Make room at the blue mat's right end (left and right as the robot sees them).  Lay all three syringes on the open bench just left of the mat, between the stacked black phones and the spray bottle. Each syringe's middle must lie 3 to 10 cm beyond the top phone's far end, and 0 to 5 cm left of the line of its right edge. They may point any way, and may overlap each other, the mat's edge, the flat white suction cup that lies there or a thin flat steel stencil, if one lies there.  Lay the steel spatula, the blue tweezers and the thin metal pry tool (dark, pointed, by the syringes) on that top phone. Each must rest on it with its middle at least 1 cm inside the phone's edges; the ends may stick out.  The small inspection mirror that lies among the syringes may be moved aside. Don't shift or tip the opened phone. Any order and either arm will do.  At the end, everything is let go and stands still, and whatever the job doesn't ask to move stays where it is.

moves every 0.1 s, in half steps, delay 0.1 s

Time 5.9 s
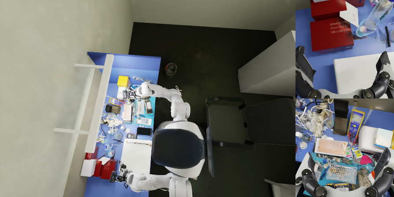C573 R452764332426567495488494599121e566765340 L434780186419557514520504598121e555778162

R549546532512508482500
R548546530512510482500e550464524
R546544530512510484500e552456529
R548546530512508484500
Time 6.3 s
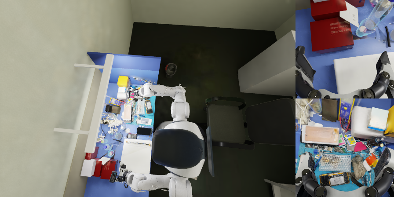C573 R462774338434575506494487599121e575760344 L434780186419557514520504598121e555778162

R549546532510508485500
R548546530510508485500e540464515
R548546530510510485500e539456521
R548546530512508482500
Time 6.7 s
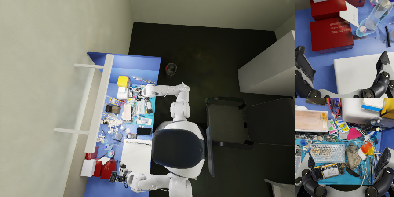C573 R471783345442580516499480598121e583754346 L434780186419557514520504598121e555778162

R546546530512508482500
R546544530510510485500
R548546528510510485500e524462513
R546544526508508485500e521456519
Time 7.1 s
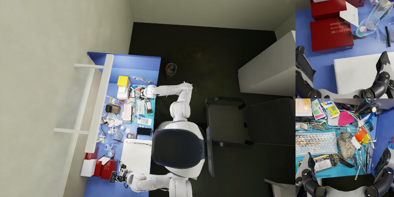C573 R480791351452584525504473596121e588749348 L434780186419557514520504598121e555778162

R539536523508504485500
R531528520507506489500
R518516512503504494500
R515516508503502494500e502474514
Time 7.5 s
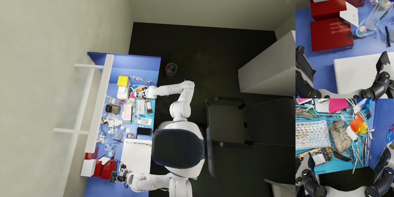C573 R485797355460586531504468595121e590744350 L434780186419557514520504598121e555778162

R515516510503502496500e502468518
R515514510505502495500
R513512508503502496500
R511510507501502496500
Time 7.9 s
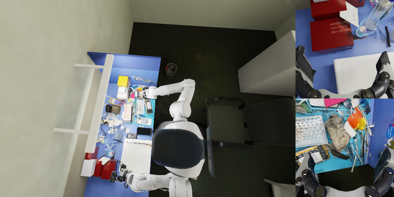C573 R488799356462586533505466594121e591740352 L434780186419557514520504598121e555778162

R511512507501502496500
R511510507e498476512
R511510505501502496500e496472515
R509508507503502496500
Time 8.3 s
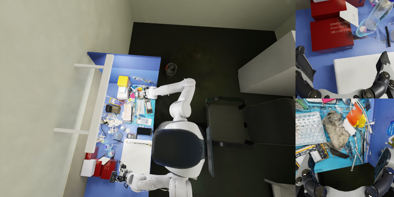C573 R490801358464587534506465594121e591739352 L434780186419557514520504598121e555778162

R504506503
R504504501
hold
hold
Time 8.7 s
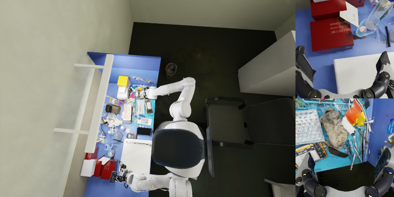C573 R490802358466587535506465593121e591737353 L434780186419557514520504598121e555778162

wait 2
R524512511494504497478
R547524520487510494478
R560530528483516492464
R562530528483516494476
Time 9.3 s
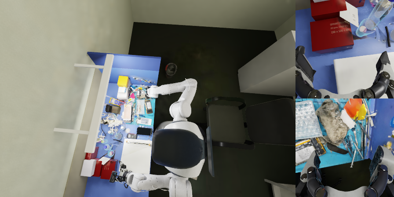C573 R497805361470591530509471595092e596738350 L434780186419557514520504598121e555778162

R561530530485516494465e539494477
R562530528485516494476e534490481
R563530530485514492464
R562530528485514492475
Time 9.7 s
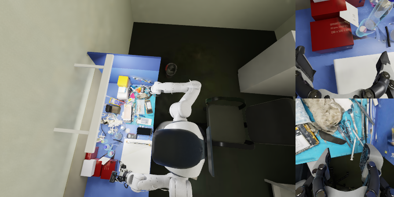C573 R509811366477595522517481597050e602738345 L434780186419557514520504598121e555778162

R537518519491510495485
R530520516492510497473
R530524514490508497476
R533524518489510495485e506486501
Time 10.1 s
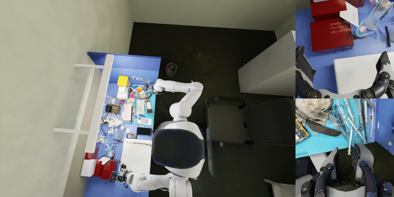C573 R516815369481597517523488597015e605738343 L434780186419557514520504598121e555778162

R519514510494506497500e501482508
R507516509
R501520504
R500520502
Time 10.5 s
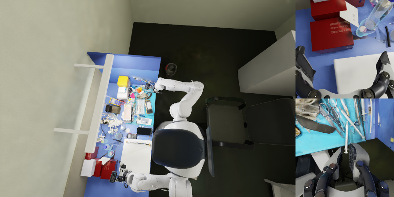C573 R519819371483597515526490596012e605737343 L434780186419557514520504598121e555778162

R498516502
R496514503
R498512502
R496512503
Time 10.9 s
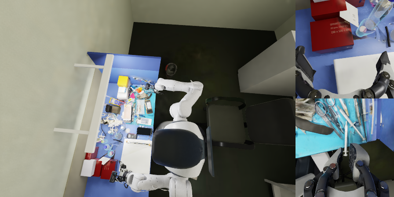C573 R519822372483597514525490596012e605737344 L434780186419557514520504598121e555778162

R496512503
R496510501
R498504500
hold
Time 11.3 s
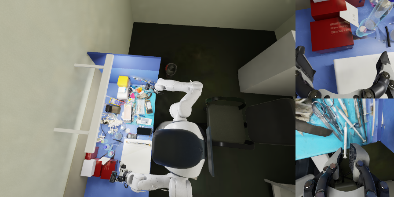C573 R519824372483597514525490596012e604738344 L434780186419557514520504598121e555778162

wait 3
R502514500500504500500
R506530499500506500500
R504532497
R500526500
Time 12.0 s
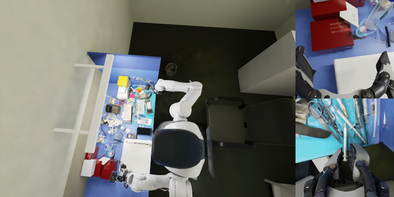C573 R520828372483597515528490596012e604738344 L434780186419557514520504598121e555778162

R496518501
R496512501
R498506500
R498504500
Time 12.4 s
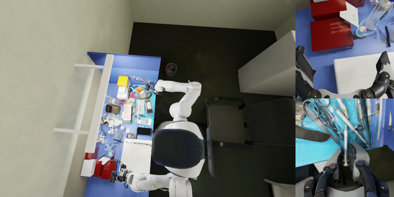C573 R520831372483597515528490596012e603739344 L434780186419557514520504598121e555778162

R498502498500500500487
R498500498500500500487
R500500500500500500495
hold
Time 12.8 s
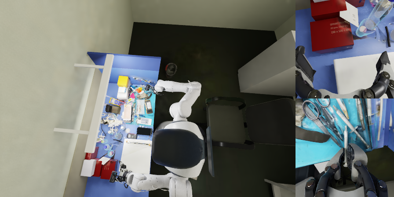C573 R519831372483597515528490596005e603739344 L434780186419557514520504598121e555778162

hold
R500486498
R500470498
R499460490
R500460484
R500476486
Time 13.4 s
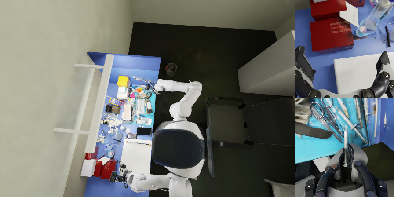C573 R519824371483597515528490596005e604738344 L434780186419557514520504598121e555778162

R501492494
hold
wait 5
R487484480500492500496
R474466459498484500496
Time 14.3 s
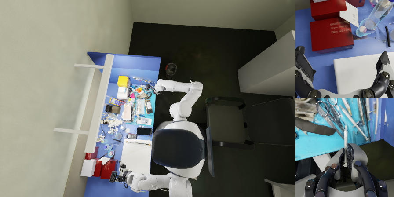C573 R519822369483598514526490596005e604737344 L434780186419557514520504598121e555778162

R462464444500480500496
R460472443500480500496
R460480439500478500496
R457482437500478502496
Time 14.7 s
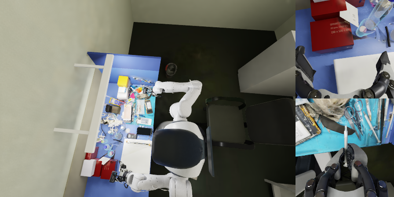C573 R512816357482598511514491599005e601736347 L434780186419557514520504598121e555778162

R457484437500478500496
R457486437498478500496e456482536
R455488435498478500496e449478539
R457490437500476500496
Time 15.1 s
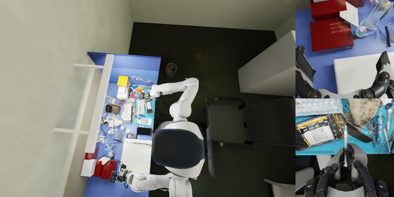C573 R504814345481598508500492600005e594734353 L434780186419557514520504598121e555778162

R455490435500476500496
R455490437500478502496
R455492437500478502496
R457494437500478500496
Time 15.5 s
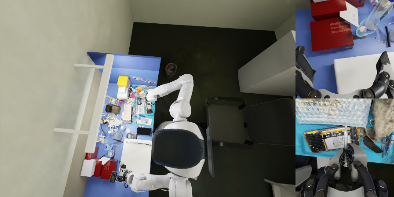C573 R497813331480598504486493599005e580727360 L434780186419557514520504598121e555778162

R455494437502476500496
R456494441502476502496
R457496449506476501496
R462500455508476499496e353396483
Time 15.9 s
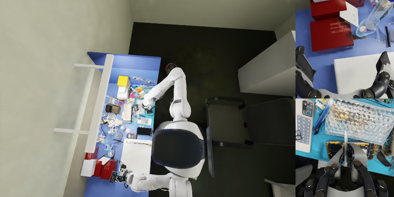C573 R488811318478598499474495596005e557712364 L434780186419557514520504598121e555778162

R465504446506474497496
R464506440502476498496
R460506439502476500496
R460506439502478500496
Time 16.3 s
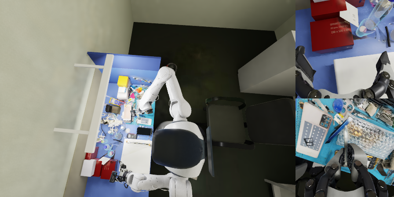C573 R481812306479598497459494591005e534700359 L434780186419557514520504598121e555778162

R459508437500478500496
R459508437500478500496
R459510437500478500496
R459510435500478500496
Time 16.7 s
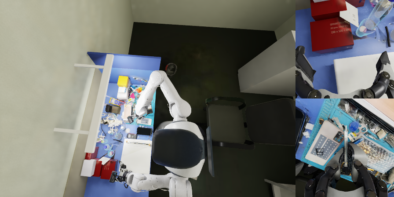C573 R474813294481598494446495584005e520699351 L434780186419557514520504598121e555778162

R459512437500478500496
R459514437500478500496
R459516437500480500496
R459518437500480500496
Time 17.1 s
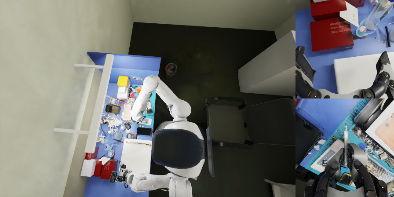C573 R466816281482598490434495575005e508701341 L434780186419557514520504598121e555778162

R462524439500480500496
R466526444500482500496
R477520463500486500496
R482522474500488502496
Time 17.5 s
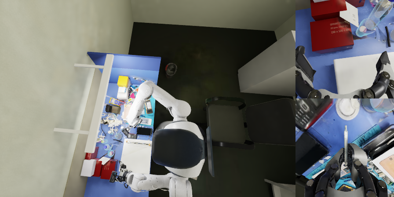C573 R460820271484598488426496567005e500704332 L434780186419557514520504598121e555778162

R483524478500490502496e476500459
R487524478500490500496e476496455
R488518487502492500496
R489516493
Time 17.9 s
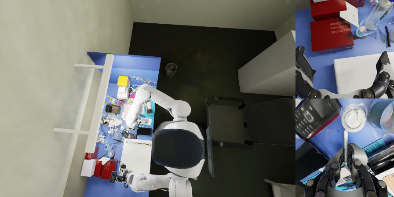C573 R458824267484598486422496562005e497705326 L434780186419557514520504598121e555778162

R496518497
R498516498e491496479
R498514500e491490475
R496510503
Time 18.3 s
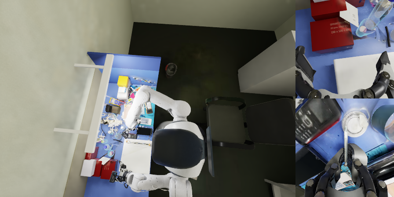C573 R458827266485598486422497562005e495706323 L434780186419557514520504598121e555778162

R494510501
R496510501
R498510500
R498506500500498502514e494490483
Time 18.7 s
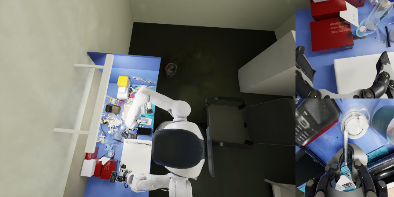C573 R458829266485598486422496562005e494706321 L434780186419557514520504598121e555778162

R498502500500498502508e494488485
R497500504502498502505
hold
hold
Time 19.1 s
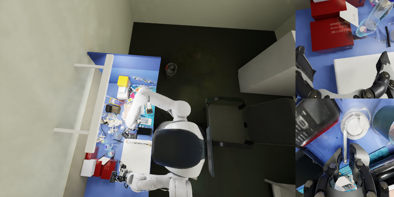C573 R458830266484598486422496562012e494704319 L434780186419557514520504598121e555778162

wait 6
R503474504500508500500
R505450507500516500500
R514450516500526498500
R524462525500534498500
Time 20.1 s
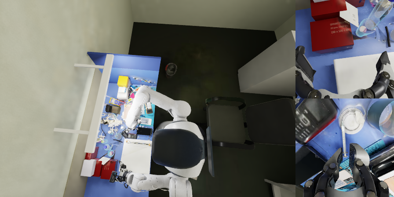C573 R458823268483598489429495570012e496701322 L434780186419557514520504598121e555778162

R533476532502538498505
R533480532502538498505
R534486532500538498500
R533488532500540498500
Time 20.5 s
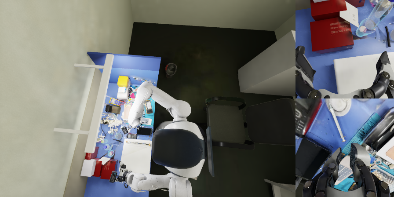C573 R464819276481598496450494587016e500699330 L434780186419557514520504598121e555778162

R537490533500540498500
R534492532500538498500
R537496533500538498500e525504535
R537498533500538498500e524504531
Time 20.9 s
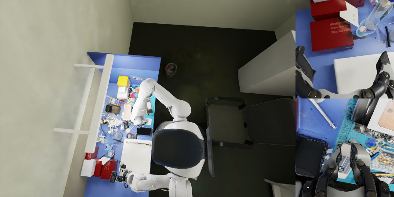C573 R469818283482598502477494597016e505700338 L434780186419557514520504598121e555778162

R537500537502538498500
R535500538502538498500
R539504533499538496500
R539506533499538496500e526510527
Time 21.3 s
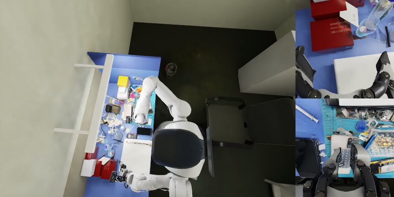C573 R475818291484598509504492600016e510702343 L434780186419557514520504598121e555778162

R527504519498524498500e509490507
R521504519500520500500
R519504522502522500500
R525506521500524498500e509500509
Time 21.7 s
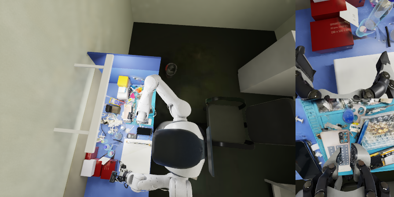C573 R479819296486598512522491597016e513702346 L434780186419557514520504598121e555778162

R517504510500514498500e497484494
R510504513502510498500
R509506509500510500500
R511508511500512500500
